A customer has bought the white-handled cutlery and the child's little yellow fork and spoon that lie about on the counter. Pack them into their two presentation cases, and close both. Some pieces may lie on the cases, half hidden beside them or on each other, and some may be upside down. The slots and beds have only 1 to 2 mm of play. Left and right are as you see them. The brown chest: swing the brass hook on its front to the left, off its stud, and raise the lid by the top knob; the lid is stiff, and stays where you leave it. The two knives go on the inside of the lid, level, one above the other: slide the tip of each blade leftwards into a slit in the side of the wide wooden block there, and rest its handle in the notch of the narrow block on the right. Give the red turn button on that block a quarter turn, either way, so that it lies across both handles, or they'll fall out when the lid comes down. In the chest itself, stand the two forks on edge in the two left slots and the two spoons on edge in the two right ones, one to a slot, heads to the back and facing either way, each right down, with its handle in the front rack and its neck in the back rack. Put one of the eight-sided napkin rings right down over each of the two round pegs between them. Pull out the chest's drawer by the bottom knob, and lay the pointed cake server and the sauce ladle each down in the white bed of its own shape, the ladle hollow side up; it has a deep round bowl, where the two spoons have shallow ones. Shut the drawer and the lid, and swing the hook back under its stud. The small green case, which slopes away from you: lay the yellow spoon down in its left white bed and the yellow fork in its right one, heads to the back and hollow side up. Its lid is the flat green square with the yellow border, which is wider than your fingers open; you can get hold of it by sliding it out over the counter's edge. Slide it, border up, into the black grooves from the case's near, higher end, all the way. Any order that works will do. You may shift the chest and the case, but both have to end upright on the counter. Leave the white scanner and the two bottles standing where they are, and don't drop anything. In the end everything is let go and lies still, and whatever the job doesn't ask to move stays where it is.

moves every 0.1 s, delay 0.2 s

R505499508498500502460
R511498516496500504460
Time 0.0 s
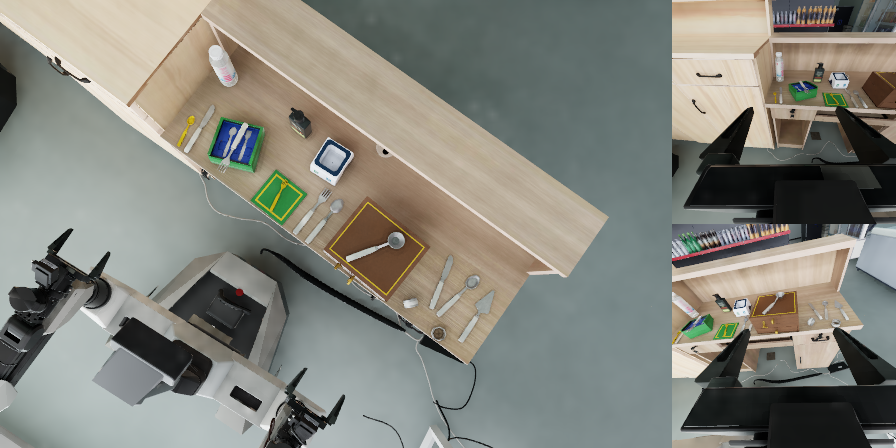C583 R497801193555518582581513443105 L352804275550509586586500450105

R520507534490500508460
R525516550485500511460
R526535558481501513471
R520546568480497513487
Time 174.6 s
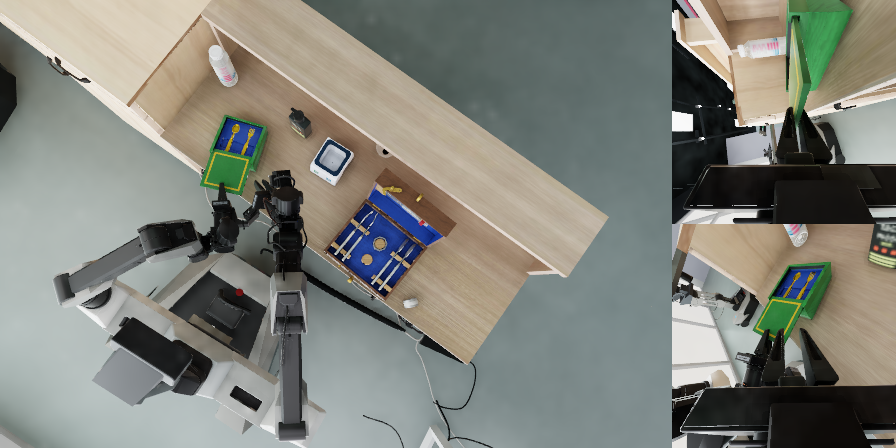C583 R449834320448549570580556520019 L419854321490521597496598478005

L497504501
L497504501
L497504501
L497503501
L497503501
L498503501
L498503501
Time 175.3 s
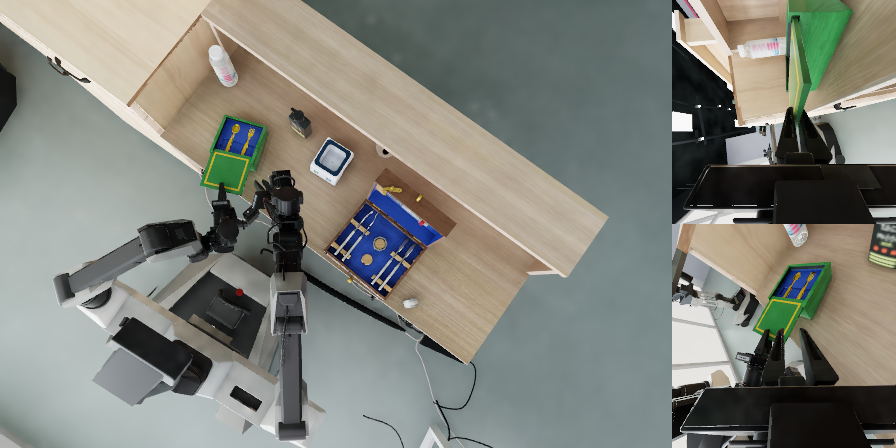C583 R449834320448549570580556520019 L419854321490521597496598478005

L498503501
L498503501
L498502500
L498503500
L498503500
L498502501
L498502500
L498502500
L500503507
L501504513500501501495
L503506518499501500495
L504506519
L505507519499502500495
L505507519
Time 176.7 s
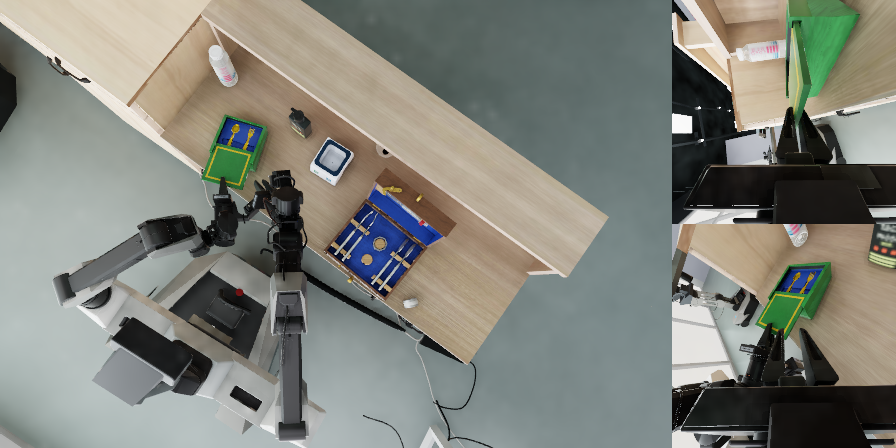C583 R449834320448549570580556520019 L420856328491522597495597478005

L505507519499502500495
L505506519
L505505515500502501495
L505504511
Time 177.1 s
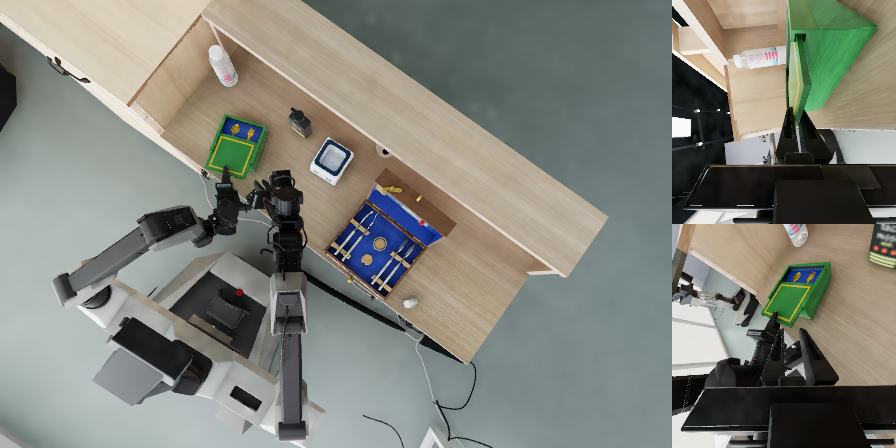C583 R449834320448549570580556520019 L422857336493522597495597477005

L503503505500501500514
L503502500499501501511
L502500498500501501507
L504496498
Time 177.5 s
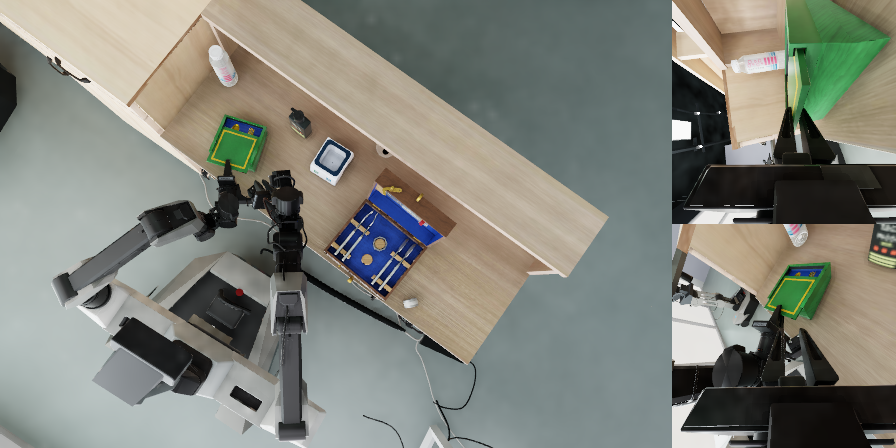C583 R449834320448549570580556520019 L422860339494523597494597477016

L504496498
L504496498
L501492488501500500500
L499488478502499500500
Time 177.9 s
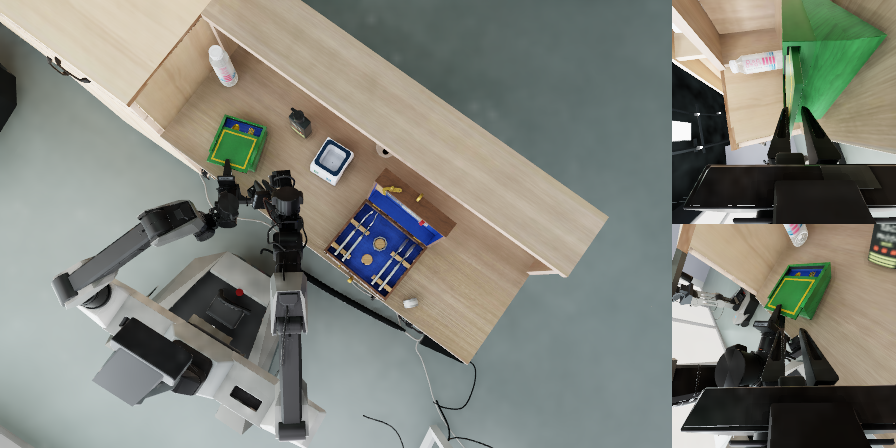C583 R449834320448549570580556520019 L422860339494523597494597477016

L499488477
L503489480502502499500
L503491489502502499483
L504493494501501498483
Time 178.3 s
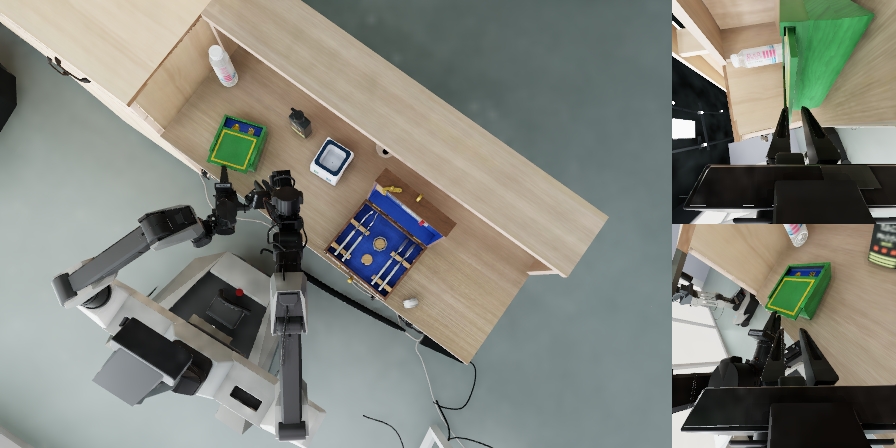C583 R449834320448549570580556520019 L419858333492522597491597478016

L505493498501500497500
L505492498501501497500
L506492498502501497500
L506492499502500497500
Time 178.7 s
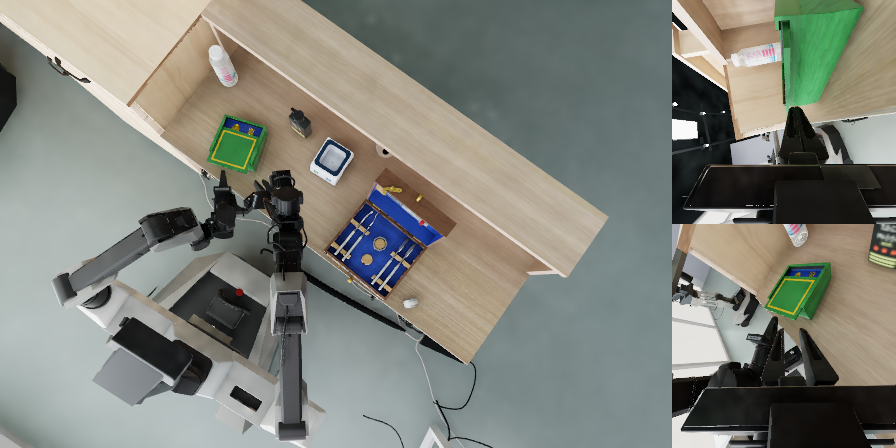C583 R449834320448549570580556520019 L419859331492522597490597477000

L506497505
L504502512
L503504516
L501506519
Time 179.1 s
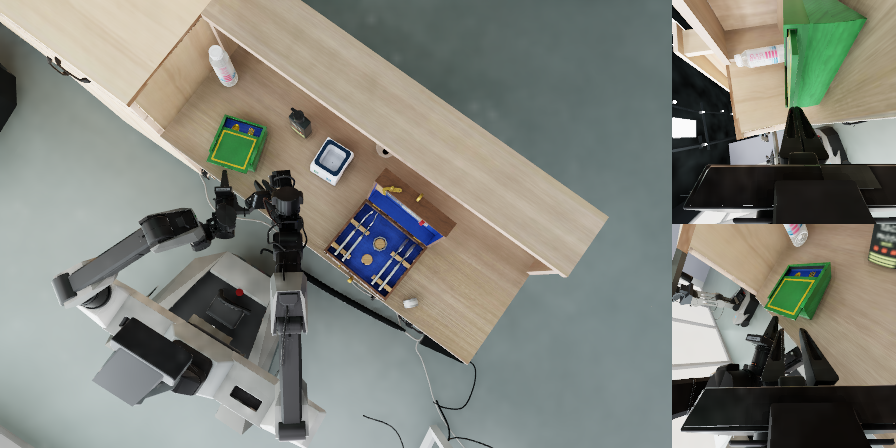C583 R449834320448549570580556520019 L422857332494521598493598479000

L502505518
L502503516
L502503513
L501502511
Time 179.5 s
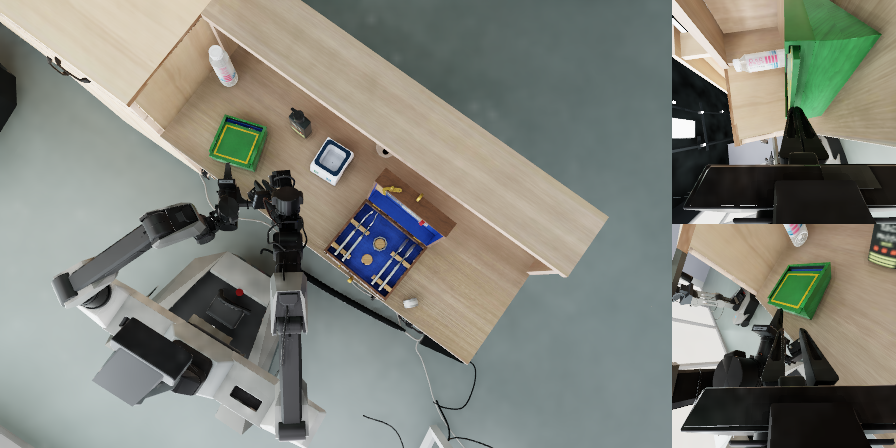C583 R449834320448549570580556520019 L423859338494521598493597479000

L501502509
L500502508
L499502506
L498502505
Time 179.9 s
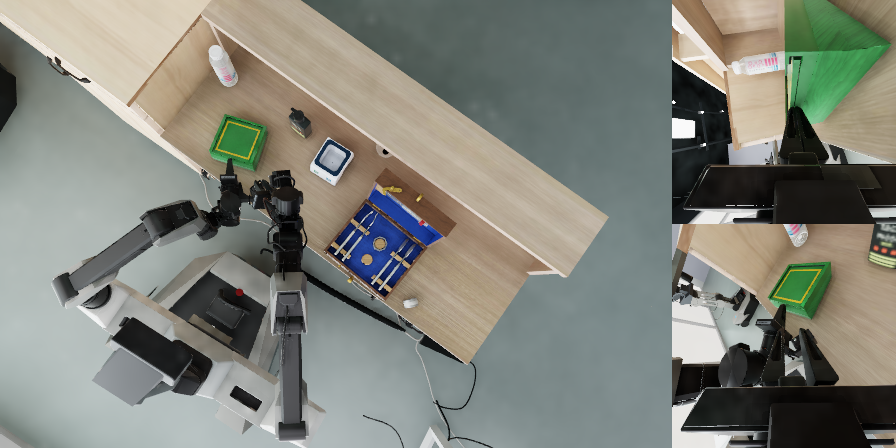C583 R449834320448549570580556520019 L424860341493521598493598479000

L497498498
L496495491
L496495488
L499493489
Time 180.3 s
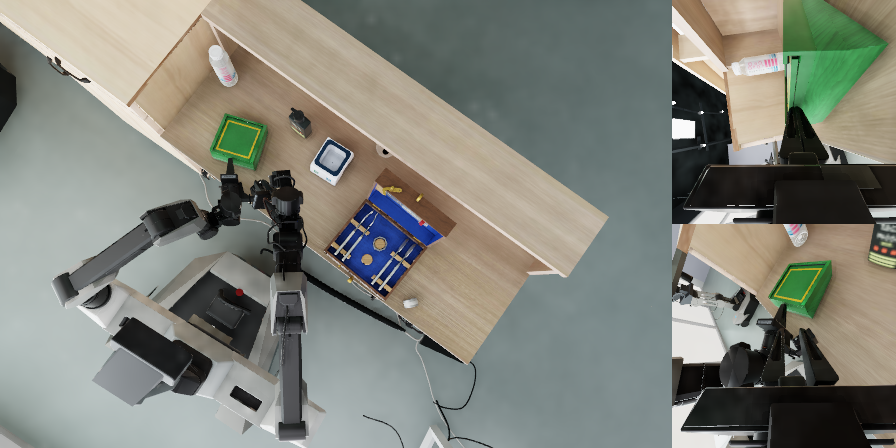C583 R449834320448549570580556520019 L422860340493521597492597478000

L500496493
L500498498
hold
hold
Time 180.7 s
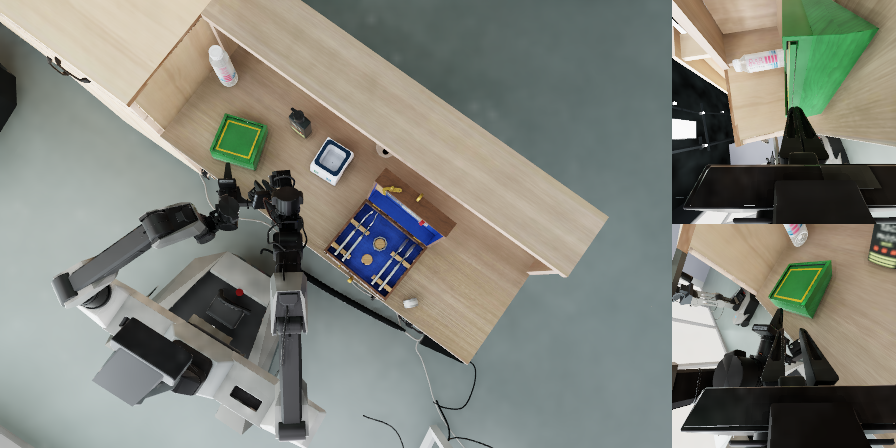C583 R449834320448549570580556520019 L422859337493521598492597478000

L500498500
hold
hold
hold
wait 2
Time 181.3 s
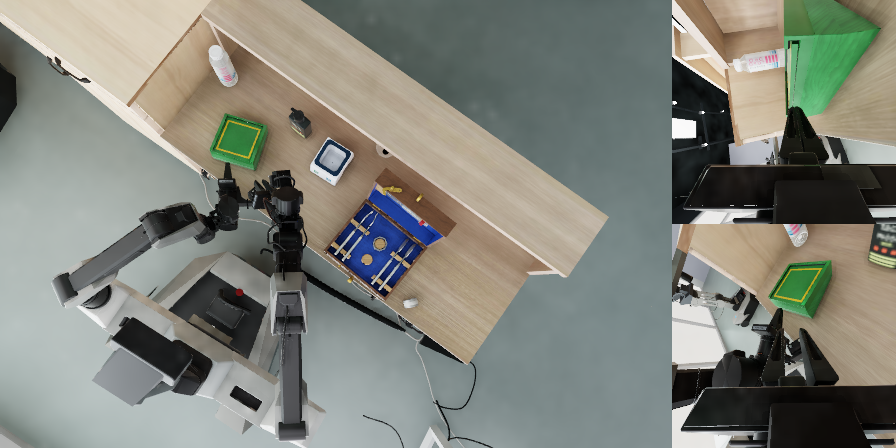C583 R449834320448549570580556520019 L422858337493521598492597479000

L500502504
L499505508499499501500
L499505509
L499504509
L499503506
L498503504
L499503506
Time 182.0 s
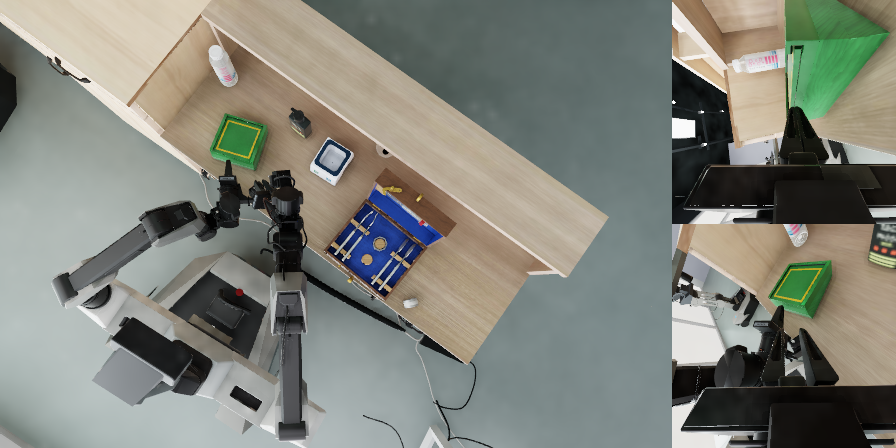C583 R449834320448549570580556520019 L422859340492521597493597478000

L500503508
L500503508
L500503507
L500504505
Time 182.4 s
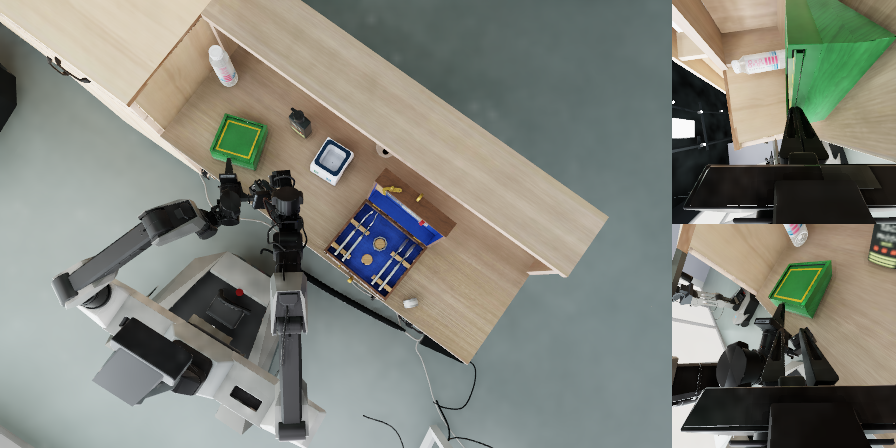C583 R449834320448549570580556520019 L423859341492521597493597478000

L499503504
L497500496
L496497489
L496498487
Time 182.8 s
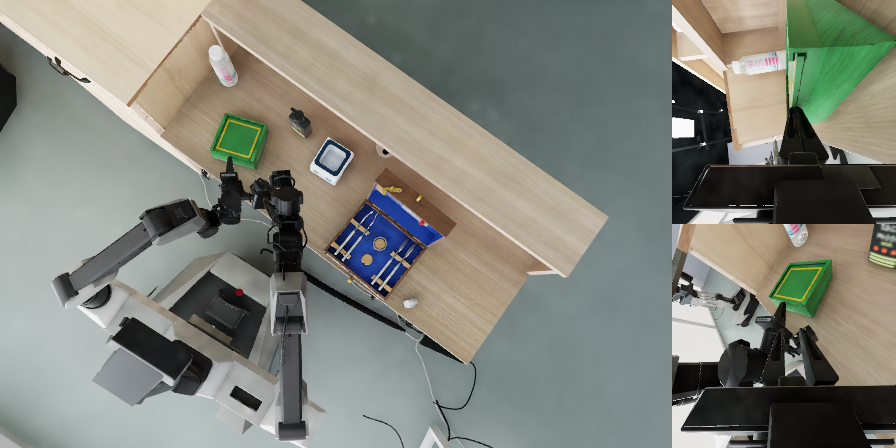C583 R449834320448549570580556520019 L423859342492521597493597478000

L499496488
L499498493
L500500497
hold
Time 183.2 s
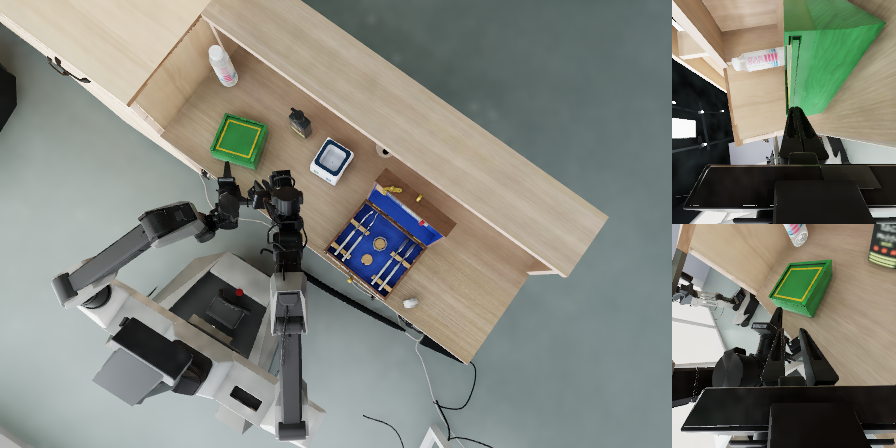C583 R449834320448549570580556520019 L422858338492521597492597478000

hold
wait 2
R510498495498503501540 L501498491500501500540
R519496489496506503540 L501496482500501500540
R536496475491511508528 L503496479500501500538
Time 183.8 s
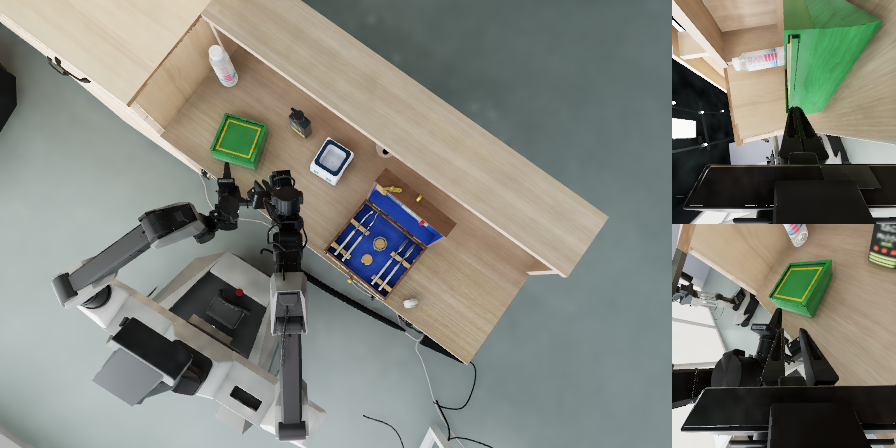C583 R449836319448550569580557519033 L421858337492521597492597478011

R550491466489515511509 L503496482500500500518
R559489459488517512500 L501497491500500500506
R561487457488518512500 L501499498
R561487457488519512500 L499500501
